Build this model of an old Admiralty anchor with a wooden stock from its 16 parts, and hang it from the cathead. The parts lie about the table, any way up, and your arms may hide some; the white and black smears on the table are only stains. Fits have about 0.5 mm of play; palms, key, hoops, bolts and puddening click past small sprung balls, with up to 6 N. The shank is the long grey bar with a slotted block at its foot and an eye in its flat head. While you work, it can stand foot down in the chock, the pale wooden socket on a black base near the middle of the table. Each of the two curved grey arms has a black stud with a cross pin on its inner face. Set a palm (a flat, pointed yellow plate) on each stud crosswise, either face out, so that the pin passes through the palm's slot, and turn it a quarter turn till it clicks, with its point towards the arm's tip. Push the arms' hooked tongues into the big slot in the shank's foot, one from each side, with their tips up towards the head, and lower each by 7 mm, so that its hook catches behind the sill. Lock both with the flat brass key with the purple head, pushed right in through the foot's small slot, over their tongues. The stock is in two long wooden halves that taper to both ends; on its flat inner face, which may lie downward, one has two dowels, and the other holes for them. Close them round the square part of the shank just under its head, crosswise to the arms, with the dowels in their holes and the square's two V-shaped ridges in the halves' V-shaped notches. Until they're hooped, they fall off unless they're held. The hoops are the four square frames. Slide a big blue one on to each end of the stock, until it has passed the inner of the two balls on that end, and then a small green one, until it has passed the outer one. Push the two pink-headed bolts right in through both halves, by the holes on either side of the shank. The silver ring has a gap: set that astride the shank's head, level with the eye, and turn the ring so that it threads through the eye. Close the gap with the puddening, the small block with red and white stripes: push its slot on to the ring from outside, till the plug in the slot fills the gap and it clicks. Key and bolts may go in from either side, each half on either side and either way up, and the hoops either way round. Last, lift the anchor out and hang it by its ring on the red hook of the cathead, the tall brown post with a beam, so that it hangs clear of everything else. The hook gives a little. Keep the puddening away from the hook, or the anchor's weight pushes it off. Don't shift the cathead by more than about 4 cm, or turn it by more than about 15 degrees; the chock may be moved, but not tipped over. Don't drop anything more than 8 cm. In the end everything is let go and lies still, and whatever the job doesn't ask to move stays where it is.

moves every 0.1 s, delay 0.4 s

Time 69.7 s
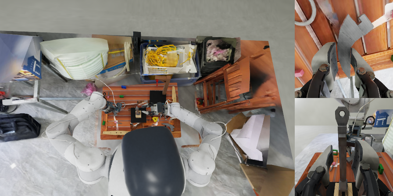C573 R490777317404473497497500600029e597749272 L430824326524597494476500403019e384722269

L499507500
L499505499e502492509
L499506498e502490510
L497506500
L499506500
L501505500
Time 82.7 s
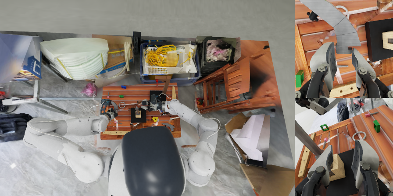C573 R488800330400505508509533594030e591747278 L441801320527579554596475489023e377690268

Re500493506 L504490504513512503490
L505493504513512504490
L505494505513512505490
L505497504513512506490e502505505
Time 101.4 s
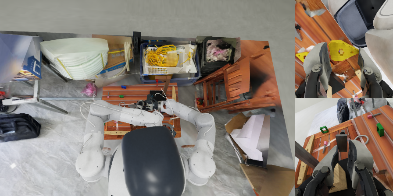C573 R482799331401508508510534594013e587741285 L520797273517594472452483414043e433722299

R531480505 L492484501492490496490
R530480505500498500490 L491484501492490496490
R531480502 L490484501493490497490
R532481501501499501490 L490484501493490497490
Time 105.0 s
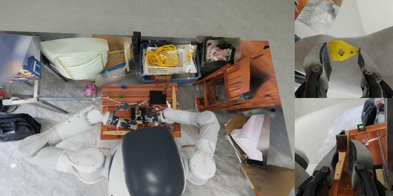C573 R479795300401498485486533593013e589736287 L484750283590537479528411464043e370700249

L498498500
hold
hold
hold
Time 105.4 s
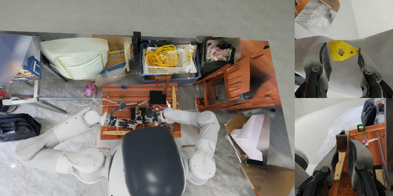C573 R479794300401498486486533593013e589736287 L482749284593534484529409471043e369698245

L495496502495493497490
L490492505490487495490
L487495506488485496490
L488495507488485496490
L489497506488485496490
L489498506489486496490
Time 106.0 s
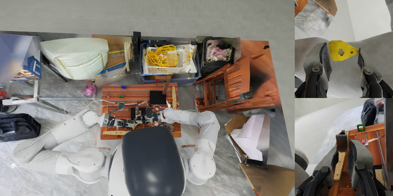C573 R479794300401498486486533593013e589736287 L481747285595530489528406479043e369695243

L491500506487488498490
L492501506485489499490
L493503506485490500490
L493505507484491502490
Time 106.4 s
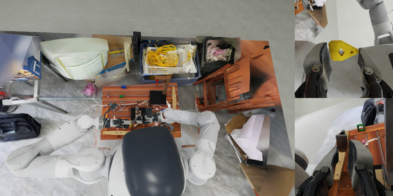C573 R479794300401498486486533593013e589736287 L476745288597525504525403499043e368690236

L494506509483491502490
L495506510484491502490
L495508511485492501490
L495509512485492501490
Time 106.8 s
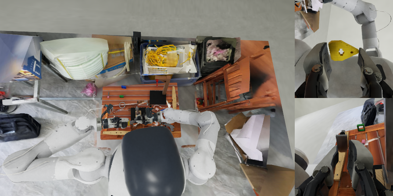C573 R479794300401498486486533593013e589736287 L472746291595526516521406527043e368687232

L494511514484491502490
L495511514485491502490
L496513515485492502490
L496514515484492501490
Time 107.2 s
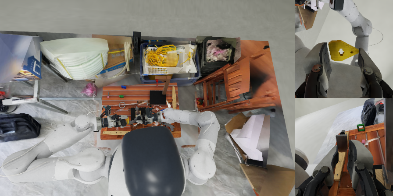C573 R479794300401498486486533593013e589736287 L470750295592533521518417552043e368686232

L495514515485491501490
L495515515485491502490
L496515514484492502490
L497515515484492502490
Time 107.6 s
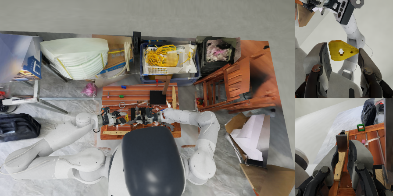C573 R479794300401498486486533593013e589736287 L468756300588542523512433573043e368689234

L497515514485491502490
L498515514485491501490
L498515512485492501490
L498515512485492502490
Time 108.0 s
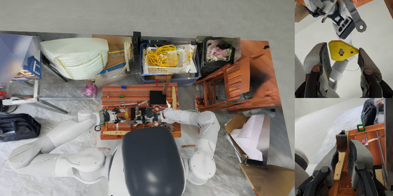C573 R479794300401498486486533593013e589736287 L467763305583550523503454589043e368693239

L498515511484491502490
L499514510484491501490
L499513508485492501490
L499513507485492502490e503515509
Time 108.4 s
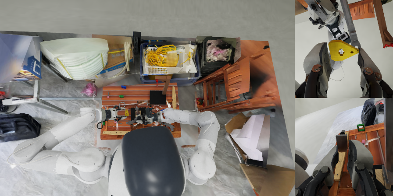C573 R479794300401498486486533593013e589736287 L466770309579557521492477597043e369697244

L500513505484491502490e504515508
L501511503484491501490
L502512493488499500490
L502512486492505499490
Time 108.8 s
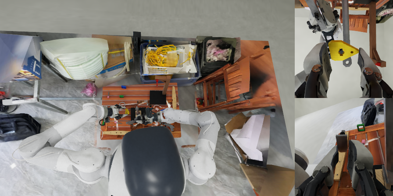C573 R479794300401498486486533593013e589736287 L465776312575564516479501598043e370701249

L502512484493506499490
L501509489495504500490
L504507493497503500490
L505506494498503499490
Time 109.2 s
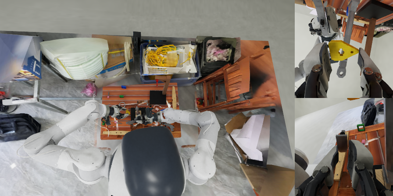C573 R479794300401498486486533593013e589736287 L466781310573568506473520594043e372706252

L505506494498503499490
L504505496498502500490
L504504496498502500490
L504504496498502499490
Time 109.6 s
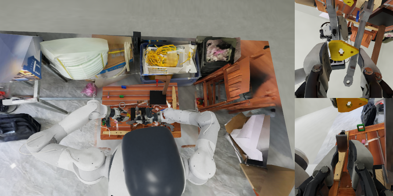C573 R479794300401498486486533593013e589736287 L467784306574567497480526594043e373708254

L503504497
L503504497499502500490
L502502499
hold
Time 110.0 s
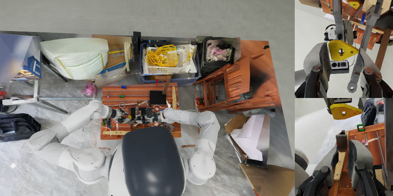C573 R479794300401498486486533593013e589736287 L469786304574567493483529594043e373710256

hold
hold
hold
hold
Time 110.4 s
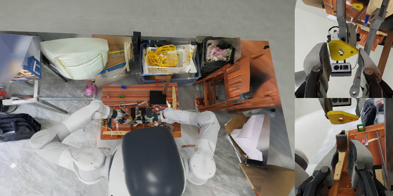C573 R479794300401498486486533593013e589736287 L470788302574566490485531594043e374711257

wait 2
L502502500
L505504499
L505505499
L504505498
L504506498500499499490
L505506498
L503504498
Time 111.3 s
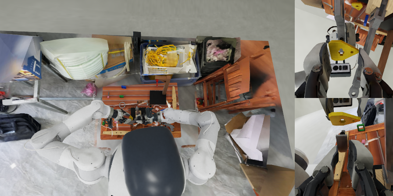C573 R479794300401498486486533593013e589736287 L471788303574566490485530594043e375712257

hold
hold
hold
L499501500
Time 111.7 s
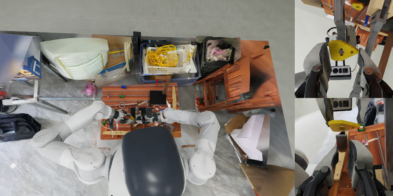C573 R479794300401498486486533593013e589736287 L473790302575566491485530594043e375714258

hold
L501502500
L503504499
L504504499
L503504499
L503504499
L504504499
L504504499
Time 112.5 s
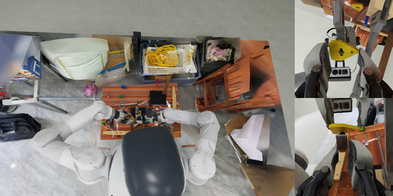C573 R479794300401498486486533593013e589736287 L473791302575566491485530594043e376714258

L503504499
L502503499
L502502499
L501502499
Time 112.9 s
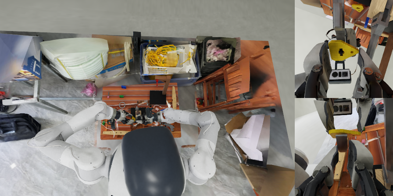C573 R479795300401498486486533593013e589736287 L475792302575566491485530594043e376715259

hold
hold
hold
L501501499505505500490
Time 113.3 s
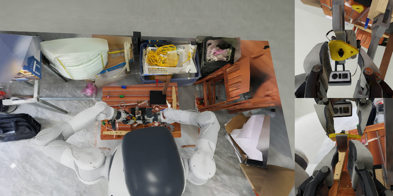C573 R479795300401498486486533593013e589736287 L476793302575566491485530594043e377716259

L501500499511510499490
L501499500513511499490
L501499500512511499490
L500499499512512499490
L501499499513512498490
L501499500513511498490
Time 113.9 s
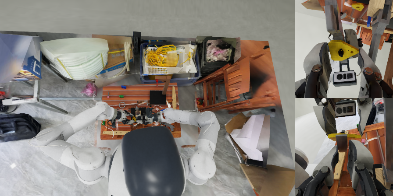C573 R479795300401499486486533593013e589736287 L476793302575566491494520598043e377717260

L501500499512511499490
L501500499512511499490
L500500499513511499490
L500500499513512499490
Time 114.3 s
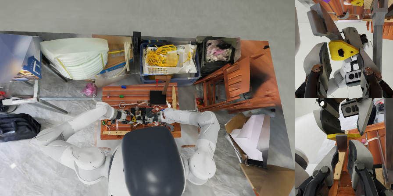C573 R479795300401499486486533593013e589736287 L476793302575566491511500599043e377717259

L500500499512512499490
L501500499512511499490
L501500499512511499490
L500500499513511499490e499494504
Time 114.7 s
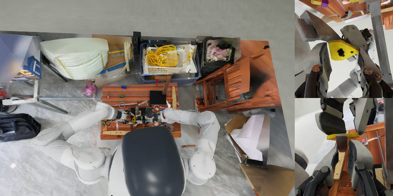C573 R479795300401499486486533593013e589736287 L476793302575566492528481594043e377717259

L500500499513512499490e499494504
L500500498513512499490
L500500498512511499490
L500500498512511499490
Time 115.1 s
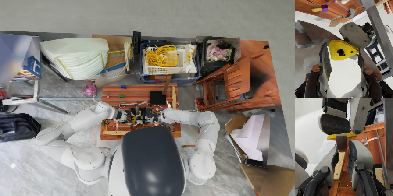C573 R479795300401499486486533593013e589736287 L477792303575566492540465585043e377717260

L500500498513512499490
L500500498513512499490
L500500498513511499490
L500500498513511499490
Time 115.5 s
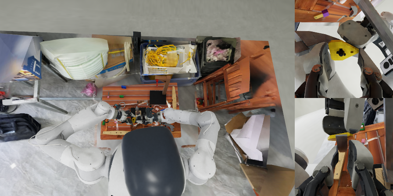C573 R479795300401499486486533593013e589736287 L477792303575566492554447566043e377715261

L500500498512511500490
L499501499507506500490
hold
hold
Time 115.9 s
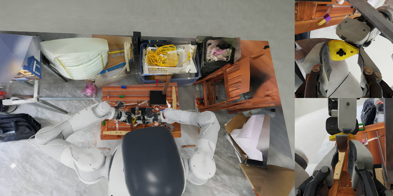C573 R479795300401499486486533593013e589736287 L477792302575566492562434543043e377714261

hold
hold
hold
hold
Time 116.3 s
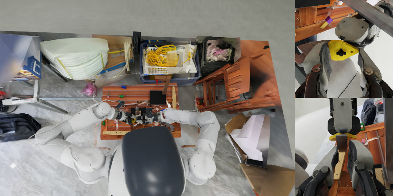C573 R479795300401499486486533593013e589736287 L477792302575566493564431533043e377714261

hold
L499501499499500501514
L499501499499500501513
L500501499500500500510
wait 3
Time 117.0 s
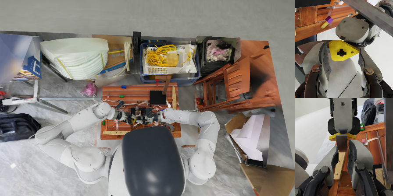C573 R479795300401498486486533593013e589736287 L477792302575566492564431533049e377714262

hold
L489490500
L478480501
R511505504503502499490 L484484504
R521508508506503499490 L496492504
R530511512507503499490 L501497501
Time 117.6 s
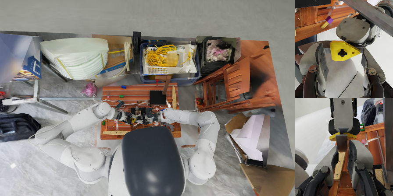C573 R479794300401498486486533593013e589736287 L476791302575566492564431533054e376713261

R533514515507503499490 L501497501
R530514515505503499490 L501498501
R529515514504503499490 L501498501
R532517514505503499490e509507490 L501498501
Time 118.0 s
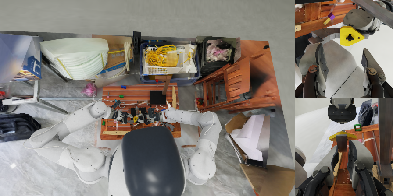C573 R483795302401498488487527595013e592736286 L471788302575566492565431533055e374710258

R530517514505503498490e508507490 L501498501
R524514514504503499490 L501498501
R519511511504502499490 L501498501
R517512509503502499490 L500498501
